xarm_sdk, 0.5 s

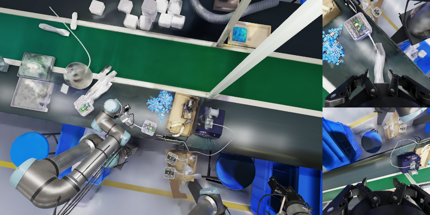R 374 -442 428, 48 1 -87, -1 100 1, 88. L 281 487 88, 0 1 -100, -91 42 0, 68. Camera 271 163 1338, 14 9 -99, 50 -87 0
right.set_servo_cartesian([374.1, -441.8, 427.8, 179.7, 29.0, -179.7])
right.set_gripper_position(850)
left.set_servo_cartesian([280.9, 487.4, 88.0, 179.9, 0.2, -114.9])
left.set_gripper_position(655)

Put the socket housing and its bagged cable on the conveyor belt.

left.set_servo_cartesian([278.4, 489.6, 77.8, 180.0, 0.3, -114.9])
left.set_gripper_position(656)
